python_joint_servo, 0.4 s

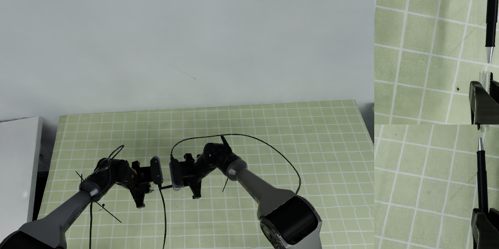R joints 30 115 -78 35 54 -90, 312 -7 59, -10 47 -88, 99 16 -3, 7. L joints -25 102 -64 -17 49 66, 298 108 59, 2 -24 -97, -99 -16 2, 10. Camera 74 -34 895, 48 0 -88, -4 -100 -2
right.servo_j([0.522, 2.016, -1.367, 0.609, 0.937, -1.579])
right.gripper.move(0.007)
left.servo_j([-0.432, 1.782, -1.121, -0.293, 0.862, 1.153])
left.gripper.move(0.010)

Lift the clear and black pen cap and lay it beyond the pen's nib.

right.servo_j([0.522, 2.059, -1.313, 0.669, 0.840, -1.664])
right.gripper.move(0.000)
left.servo_j([-0.430, 1.831, -1.057, -0.348, 0.750, 1.221])
left.gripper.move(0.000)
